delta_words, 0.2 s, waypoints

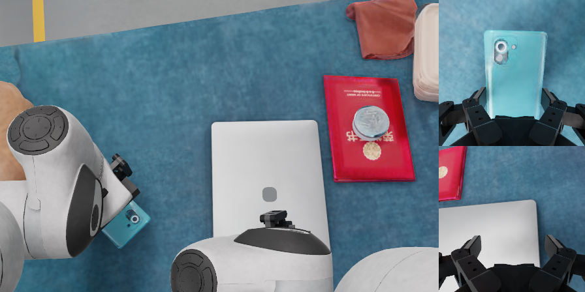R 119 833 119, 46 86 21, 2 23 -97, 85. L -206 839 212, 1 100 -1, -69 0 -73, 71. Camera 905, 0 94 35, 100 0 0

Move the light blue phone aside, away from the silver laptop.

R right 0 open 1 L right 1 away 2 tipaway 0 close 40
